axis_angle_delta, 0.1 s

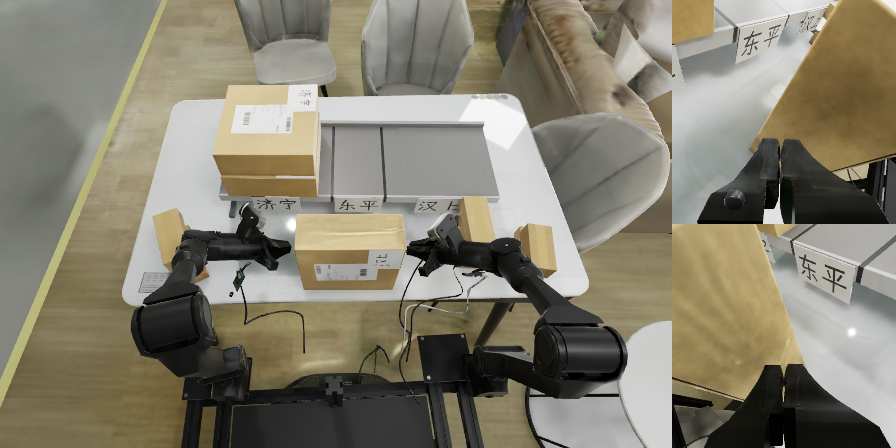R 256 -138 148, 39 71 -59, 76 -61 -24, 0. L 267 173 146, 29 -77 -56, -77 -54 34, 0. Camera -136 49 954, 50 0 -87, -1 -100 -1

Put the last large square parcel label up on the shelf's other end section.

right position: -0.2 0.1 -0.1; rotation: 0.00 0.31 0.95 0.4; gripper: 0.0
left position: -0.6 0.3 -0.4; rotation: 0.80 -0.31 0.52 0.9
